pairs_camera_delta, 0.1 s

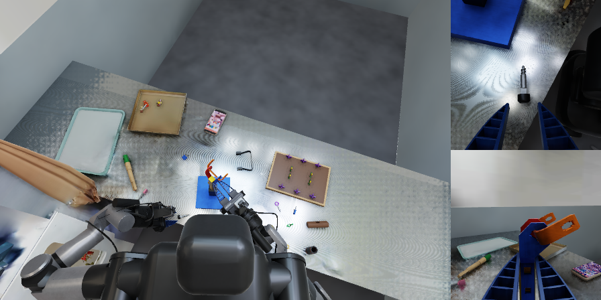R -35 139 1020, -65 -75 9, 74 -60 30, 18. L -235 306 1131, 59 22 78, 22 88 -42, 35. Camera 1193, 2 -43 -90

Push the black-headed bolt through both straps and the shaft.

R: position x=+0 y=+0 z=+0 rotation rx=+0.0 ry=-0.1 rz=+0.0 grip=-18 | L: position x=+6 y=+1 z=+6 rotation rx=+0.1 ry=+0.0 rz=+0.0 grip=-1
